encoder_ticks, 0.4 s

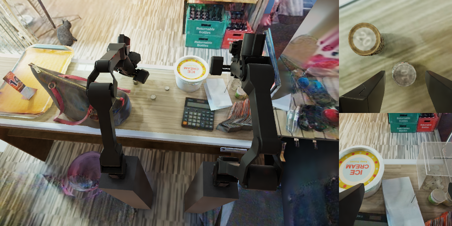R joints 0 70 75 -44 -1 0, 353 -209 289, 77 1 -64, 1 -100 -1, 86. L joints 3 121 94 -47 8 27, 464 211 48, 26 -13 -96, -43 -90 1, 40. Camera -183 -9 833, 50 3 -87, 7 -100 1
2049,2843,2896,1542,2042,2050,86,2086,3430,3114,1512,2142,2357,40

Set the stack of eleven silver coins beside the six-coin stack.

2049,2843,2896,1542,2042,2050,86,2084,3444,3089,1552,2143,2358,40
